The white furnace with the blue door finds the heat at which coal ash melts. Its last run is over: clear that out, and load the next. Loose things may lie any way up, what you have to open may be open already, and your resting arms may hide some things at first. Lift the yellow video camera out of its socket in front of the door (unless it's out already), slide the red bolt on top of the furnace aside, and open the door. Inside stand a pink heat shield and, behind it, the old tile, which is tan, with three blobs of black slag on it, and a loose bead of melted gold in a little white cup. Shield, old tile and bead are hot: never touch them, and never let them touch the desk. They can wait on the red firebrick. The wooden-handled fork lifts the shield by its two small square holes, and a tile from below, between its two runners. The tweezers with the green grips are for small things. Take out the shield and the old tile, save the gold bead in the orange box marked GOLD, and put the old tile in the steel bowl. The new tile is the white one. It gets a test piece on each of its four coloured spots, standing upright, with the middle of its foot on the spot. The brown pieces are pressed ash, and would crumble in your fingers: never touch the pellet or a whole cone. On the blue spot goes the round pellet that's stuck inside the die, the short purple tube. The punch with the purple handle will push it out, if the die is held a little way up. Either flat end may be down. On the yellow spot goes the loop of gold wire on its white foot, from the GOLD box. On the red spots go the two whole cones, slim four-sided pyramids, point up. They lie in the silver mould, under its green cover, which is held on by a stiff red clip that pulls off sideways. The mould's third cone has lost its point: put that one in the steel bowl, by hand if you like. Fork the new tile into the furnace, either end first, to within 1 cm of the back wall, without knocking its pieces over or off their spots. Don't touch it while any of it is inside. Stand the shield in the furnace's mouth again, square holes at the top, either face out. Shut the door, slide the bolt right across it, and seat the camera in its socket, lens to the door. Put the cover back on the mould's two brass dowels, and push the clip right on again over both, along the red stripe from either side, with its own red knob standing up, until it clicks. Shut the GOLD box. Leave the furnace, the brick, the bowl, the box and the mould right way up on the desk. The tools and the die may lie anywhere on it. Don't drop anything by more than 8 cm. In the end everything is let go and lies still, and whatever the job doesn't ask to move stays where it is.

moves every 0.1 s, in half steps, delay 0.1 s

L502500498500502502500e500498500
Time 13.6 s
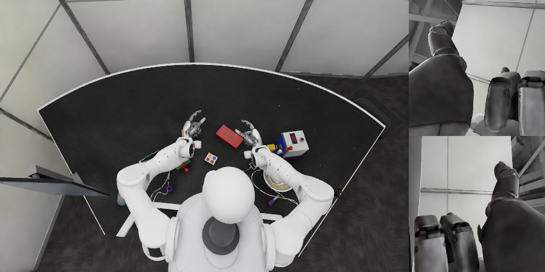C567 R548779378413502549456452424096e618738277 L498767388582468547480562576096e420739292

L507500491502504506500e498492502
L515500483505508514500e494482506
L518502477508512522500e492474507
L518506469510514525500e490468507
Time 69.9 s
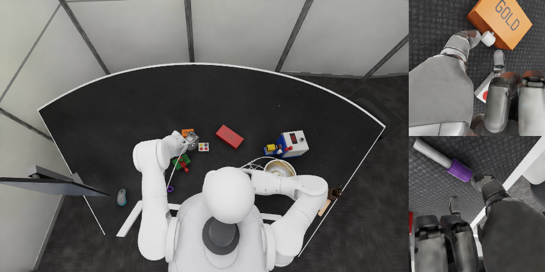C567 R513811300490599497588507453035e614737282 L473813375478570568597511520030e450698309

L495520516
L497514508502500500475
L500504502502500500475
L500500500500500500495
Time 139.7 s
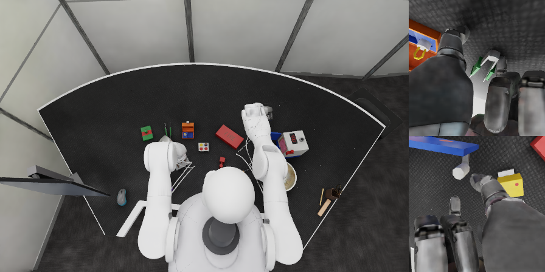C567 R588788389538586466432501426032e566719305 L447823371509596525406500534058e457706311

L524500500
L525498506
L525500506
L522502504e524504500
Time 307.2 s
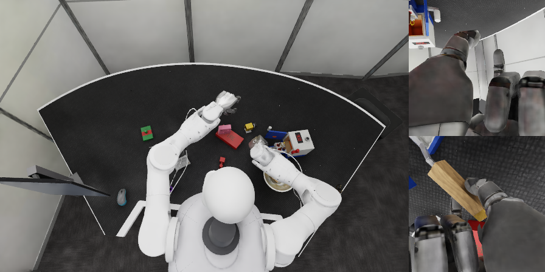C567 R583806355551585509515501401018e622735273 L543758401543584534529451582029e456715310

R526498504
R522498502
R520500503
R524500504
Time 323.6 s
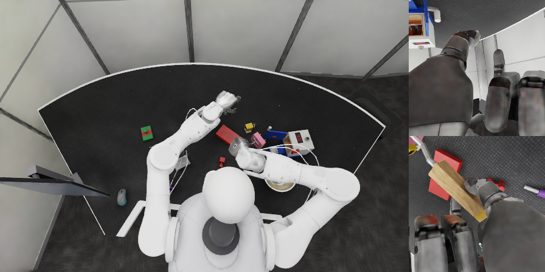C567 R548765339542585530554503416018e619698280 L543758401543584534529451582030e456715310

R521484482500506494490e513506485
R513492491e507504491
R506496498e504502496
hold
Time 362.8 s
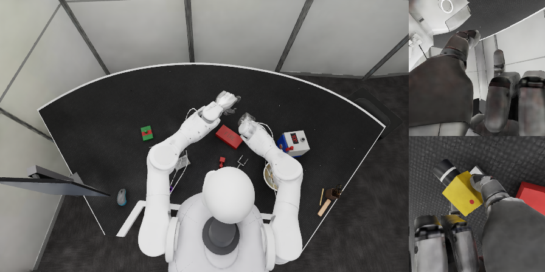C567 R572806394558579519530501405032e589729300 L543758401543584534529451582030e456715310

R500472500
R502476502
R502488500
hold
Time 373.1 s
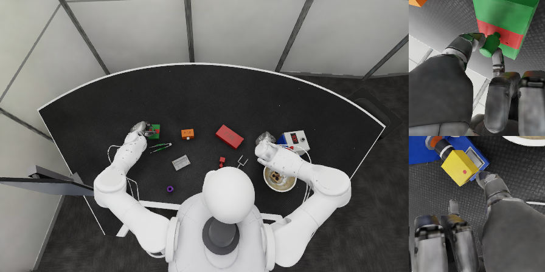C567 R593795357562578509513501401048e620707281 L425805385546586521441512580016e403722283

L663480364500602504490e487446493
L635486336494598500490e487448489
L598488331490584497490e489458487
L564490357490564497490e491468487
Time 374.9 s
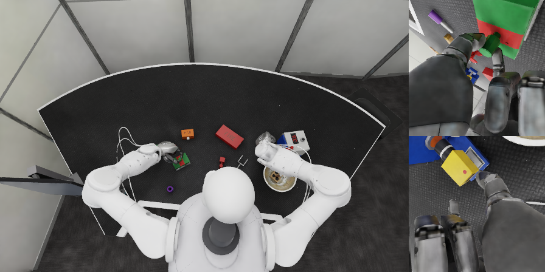C567 R593795357562578509513501401048e620707281 L463805338543585470533516593016e401710282

L500510500
L500506500
L502506500
L502508500
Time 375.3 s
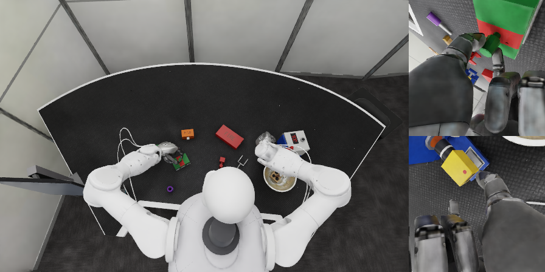C567 R593795357562578509513501401048e620707281 L463807338543585470533516593016e402711282

L500508500
L500508500
L500506500
L500506500
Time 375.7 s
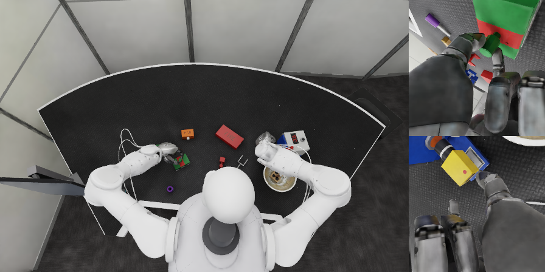C567 R593795357562578509513501401048e620707281 L463809338543585470533516593016e402712283

L502506502
L502508500
L500508500
L500506500
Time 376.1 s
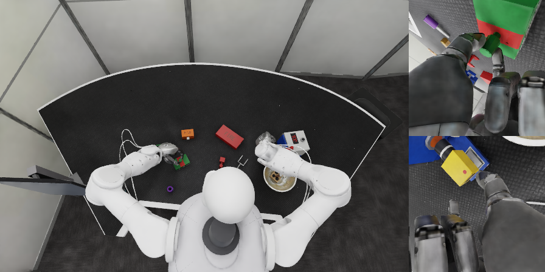C567 R593795357562578509513501401048e620707281 L463811338543585470533516593016e403713284

L502506500e498510496
L500506500e498510496
L498504498
hold
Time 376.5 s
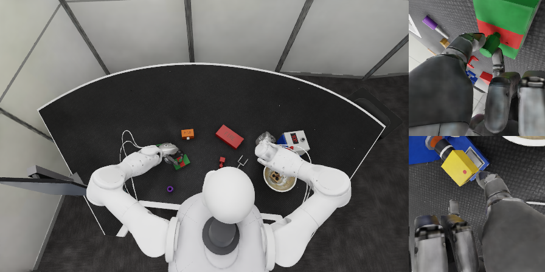C567 R593795357562578509513501401048e620707281 L463812338543585470534516593016e403714284

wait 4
R488506497500498502500e498506502
R455520489496490506500e496520504
R414538476495478510500e495540508
R381548462495470514500e493556509
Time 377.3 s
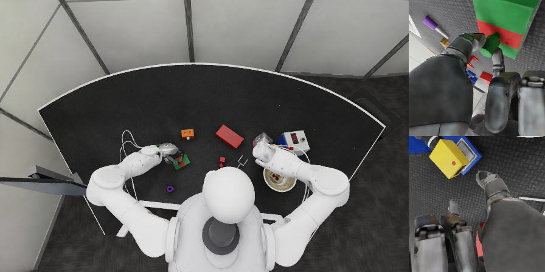C567 R586798355559580512519501402048e619711282 L463812338543585470534516593016e403714284

R358548448493466521500e490568507
R345538439496466524500e490578501
R345526433498468526500e489584493
R355512430498470528500e489582485
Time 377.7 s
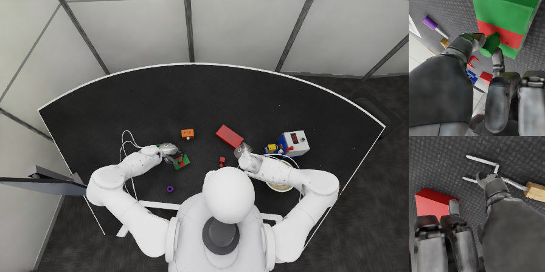C567 R555807344541588522542503409048e618725282 L463812338543585470534516593016e403714284

R373498437502476530500e490578479
R394488445504482528500e490570475
R419482456504486524500e492558474
R444482470503492516500e494544478
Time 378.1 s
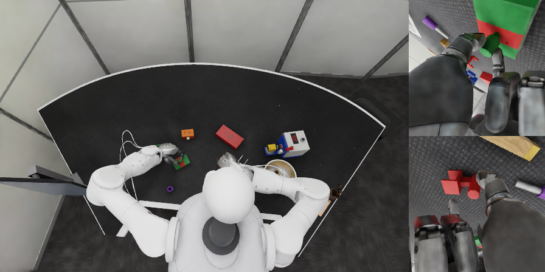C567 R529806331518594529555515418048e616741278 L463812338543585470534516593016e403714284

R469488484501496510500e495526486
R489496493e500508494
hold
hold
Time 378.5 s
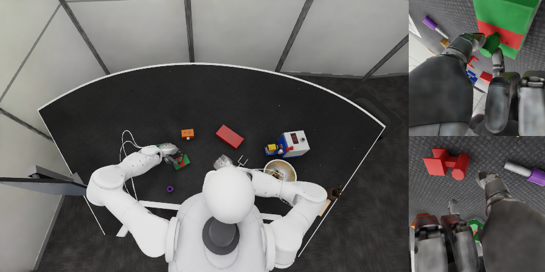C567 R524804328511595530557519420048e615746276 L463812338543585470534516593016e403714284

hold
hold
R502512504502500500487
R503522508502500500487
R503524508500500500494
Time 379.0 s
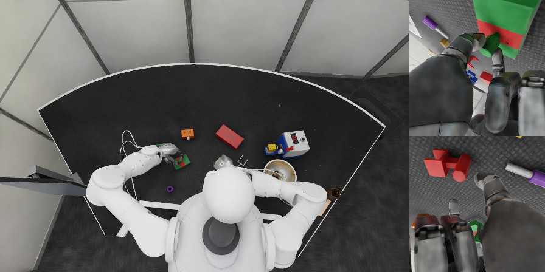C567 R524805329511594531556520420040e615746275 L463812338543585470534516593016e403714284

R502524506
R502524506
R502522506e495492512
R502520506e495488514
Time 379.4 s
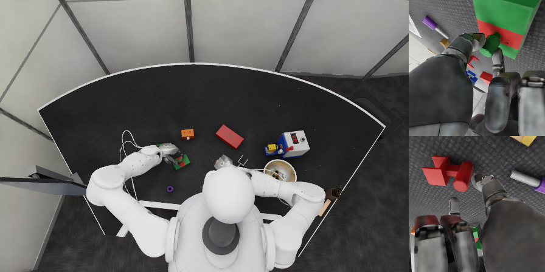C567 R525810330511594531556520420036e614747276 L463812338543585470534516593016e403714284

R500512506
R500512504
R502514504
R502516504
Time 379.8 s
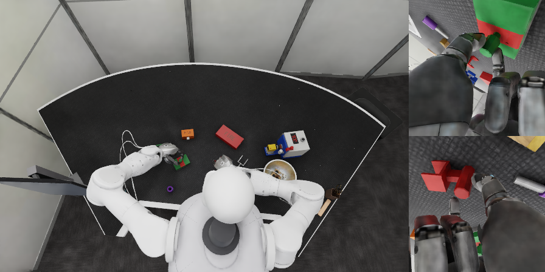C567 R525814332511594531556520420036e613746277 L463812338543585470534516593016e403714284

R500508502
R498502500500500500473e499490508
R500500500500500500473e499490508
R500500502500500500492
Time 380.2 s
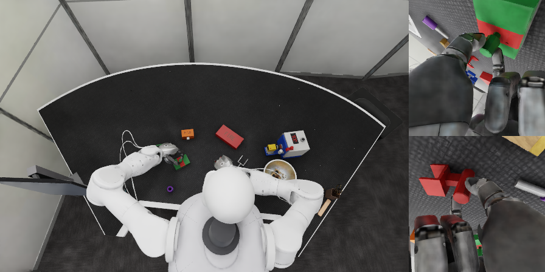C567 R525815332511594531556520420019e613746278 L463812338543585470533516593016e403714284

R500500500500500500492
R500500500500500500492
R500488500
R500476500
R500472500
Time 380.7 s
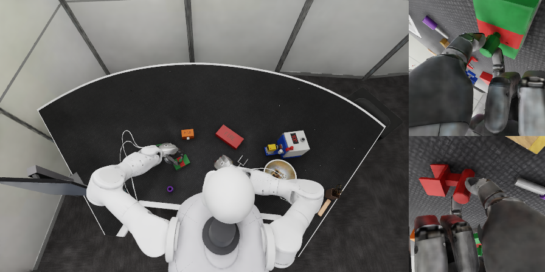C567 R525813332511594531557520420019e613745278 L463812338543585470533516593016e403714284

R502472500
R502476500
R500488500
hold
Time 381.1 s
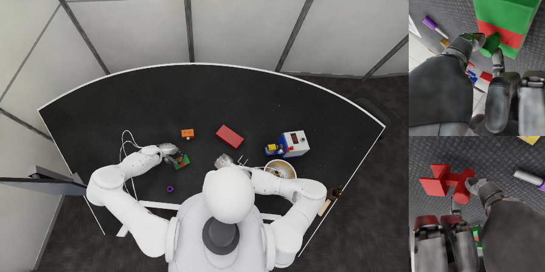C567 R525808332511594531556520420019e614743278 L463812338543585470534516593016e403714284

hold
hold
R488500499498496502490e495498508
R449496494498486506490e478492528
R405488485499474510490e456484551
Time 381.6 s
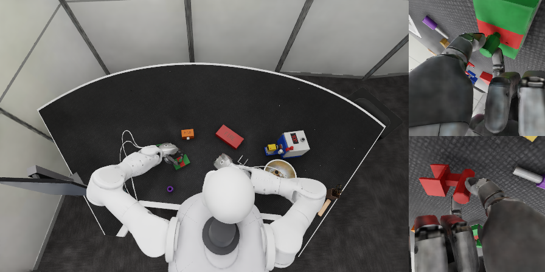C567 R522808331509595531558520421019e612742281 L463812338543585470534516593016e403714284

R376482475497464512490e435470569
R363480466497458512490e417454576
R369482459501454508490e405440575
R383488456504452502490e395426568
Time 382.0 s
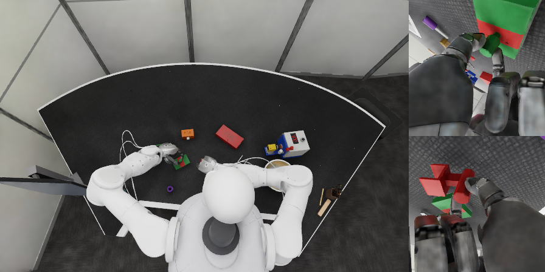C567 R496805325493595529576524440019e598734294 L463812338543585470534516593016e403714284

R407494461506454496490e394418554
R432498469507460491490e398420535
R457502483507468489490e413428520
R475504494507476489490e432444509
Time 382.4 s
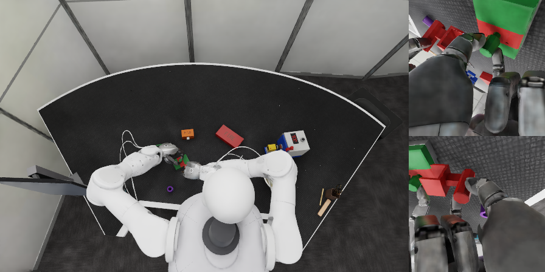C567 R477804318487595530593522470019e576718304 L463812338543585470534516593016e403714284

R488502499506486494490e460468503
R496500498e486488501
hold
hold
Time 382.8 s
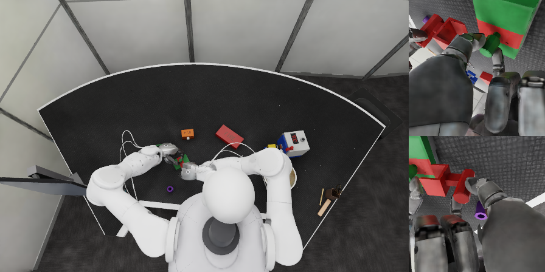C567 R476804318488594531595520476019e569712305 L463812338543585470534516593016e403714284

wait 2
R498512500
R498524500
R500528500500502498490
R500528500e510542497
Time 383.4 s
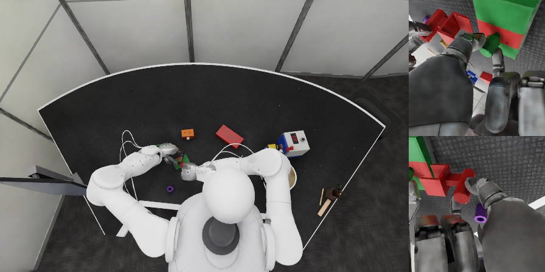C567 R476807318489594531595520476019e568714305 L463812338543585470534516593016e403714284

R500528500e514548497
R502530500
R500520500
R500514500
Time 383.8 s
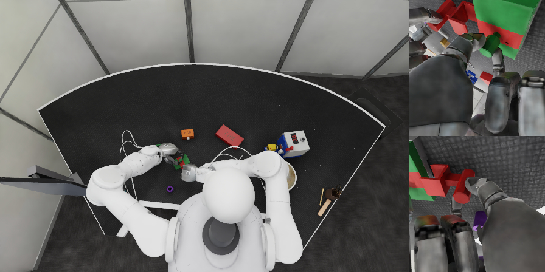C567 R476813318489594531595519475019e569721305 L463812338543585470534516593016e403714284

R500516502e510532495
R498510504e514532495
R499504508
R495502510
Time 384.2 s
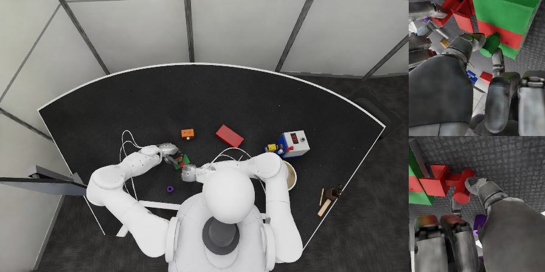C567 R476815318489594531595519475019e570726304 L463812338543585470534516593016e403714284

R493500513
R493500513e504518496
R493500513e506524496
R495502512
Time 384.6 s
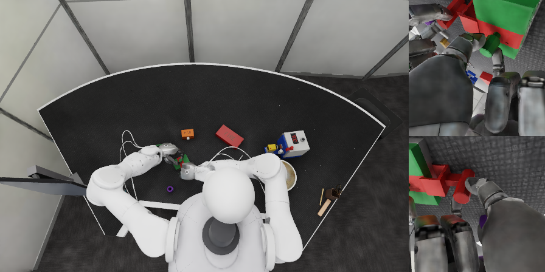C567 R474815321489594531595519475019e570728304 L463812338543585470533516593016e403714284

R495500514
R495502512
R495502512 Le496508494
R495500510e500516496 Le495508492
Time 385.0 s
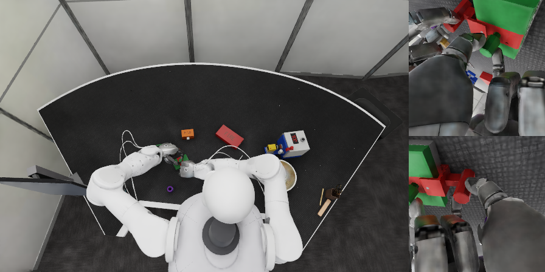C567 R473815324489594531595519475019e569729304 L463812338543585470534516593016e403714284

R495500510e502518496
R496502506
hold
R500500502502502500518 L500500500500498498521
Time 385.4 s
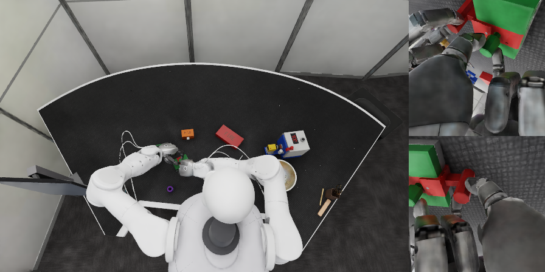C567 R472815325489595531595519475019e569731303 L463812338543585470533516593016e402715283

R502500502502502500518 L500500500500500498521
R502500502500500500512 L500500500500500500514
hold
hold
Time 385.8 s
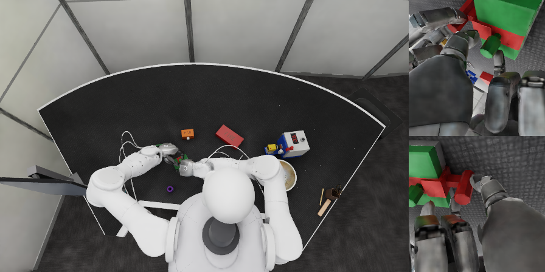C567 R472816325489594531595519475032e570731303 L463812338543585470533516593032e402715283

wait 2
R500490496 L494490504
R502478494 L490480507
R504474494 L489476509
R503474492 L489476509
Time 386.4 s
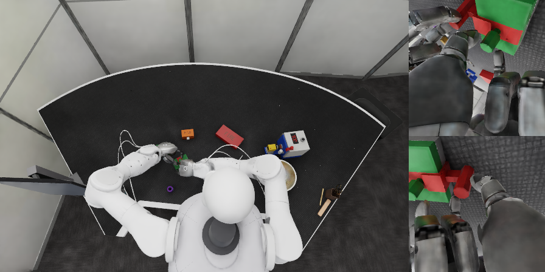C567 R472813324489594531595519475032e571730303 L462809339543585470533516593032e401714282

R503474492 L489476509
R504474494 L487476509
R504474494 L487476509
R504478494e514500499 L490480507
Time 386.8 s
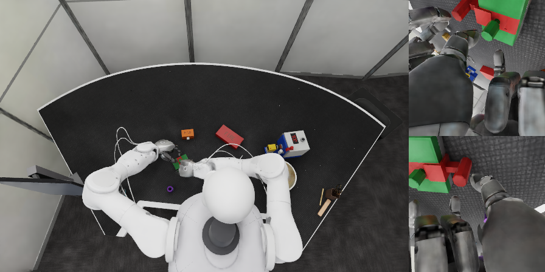C567 R473807322489594531595519475032e573727304 L459804341543585470533516593032e400712280

R502490498e510506497 L496490502
hold
hold
hold
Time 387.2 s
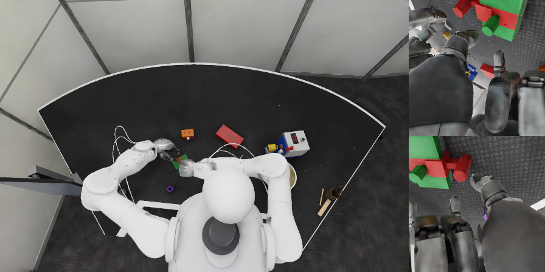C567 R473805322489594531595519475032e575727304 L458802341543585470533516593032e399711279

R508492497 L494492498
R516482495 L488482495
R518478497 L483478493
R516478497 L484478495
R510486499 L488486497
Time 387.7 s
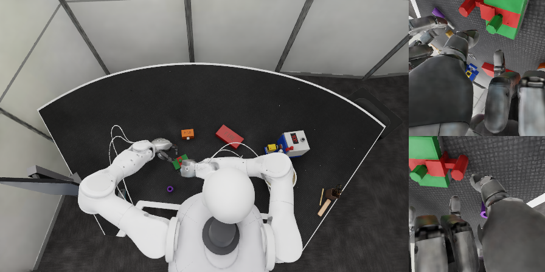C567 R476801321489594531595519475032e578725304 L456799340543585470533516593032e397710276

R512486497 L488484495
R516480495 L485480493
R518478497 L484478495
R518478497 L484478495
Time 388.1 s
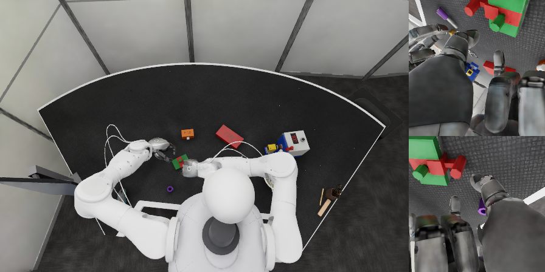C567 R479797320489594531595519475032e581722303 L453795339543585470533516593032e395709272

R512486497 L490486497
R512486497500502500540 L490486497500500500540
R514480497500502500540 L485480493500500500540
R516476497500500500540 L483476493500500500540
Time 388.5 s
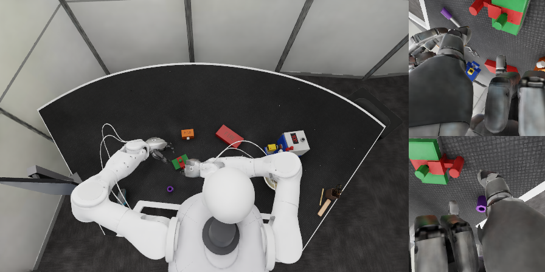C567 R481794319489594531595519475061e585720303 L450791338543585470533516593061e393709268

R518478495500500500526 L484478495500500500526
R512486497500500500514 L488486497500500500513
R512486497 L488484497
R516480495 L486480495
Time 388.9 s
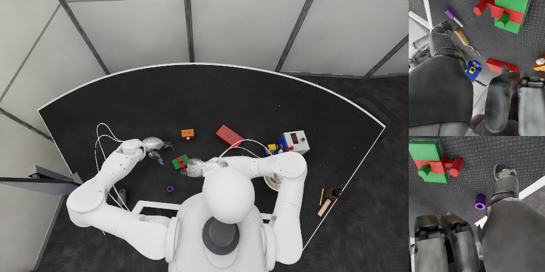C567 R484790319489594532595519475094e589717302 L447787337543585470533516593093e392708264

R518478497 L485478493
R516478497 L485478493
R512484497 L488484497
R506494498 L496494500
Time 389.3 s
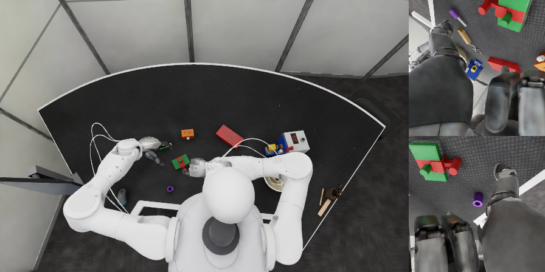C567 R488785318489594532595519475094e592715301 L444783336543585470533516593093e390709260

hold
hold
hold
hold
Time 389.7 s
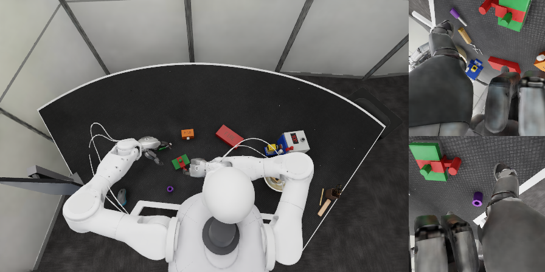C567 R488785317489594532595519475094e593714300 L443782336543585470533516593093e390709260

hold
hold
hold
hold
